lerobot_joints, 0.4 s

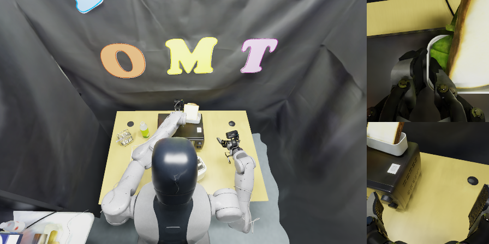R joints -94 -64 119 -128 -45 -18 50, 453 -341 332, 93 26 -27, 28 -96 1, 121. L joints 9 -104 -37 -33 46 32 -56, 665 -44 250, 61 -6 -79, -11 -99 -1, 2. Camera -131 -19 1418, 53 -4 -84, -3 -100 3
{"right_j1.pos": -94.1, "right_j2.pos": -64.3, "right_j3.pos": 118.5, "right_j4.pos": -128.1, "right_j5.pos": -45.1, "right_j6.pos": -18.4, "right_j7.pos": 49.8, "right_grip.pos": 100, "left_j1.pos": 9.2, "left_j2.pos": -104.3, "left_j3.pos": -36.8, "left_j4.pos": -32.8, "left_j5.pos": 45.9, "left_j6.pos": 31.7, "left_j7.pos": -56.2, "left_grip.pos": 2}

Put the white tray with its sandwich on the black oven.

{"right_j1.pos": -94.1, "right_j2.pos": -64.3, "right_j3.pos": 118.5, "right_j4.pos": -128.1, "right_j5.pos": -45.1, "right_j6.pos": -18.4, "right_j7.pos": 49.8, "right_grip.pos": 100, "left_j1.pos": 9.8, "left_j2.pos": -105.9, "left_j3.pos": -37.3, "left_j4.pos": -29.7, "left_j5.pos": 45.6, "left_j6.pos": 31.5, "left_j7.pos": -53.6, "left_grip.pos": 0}
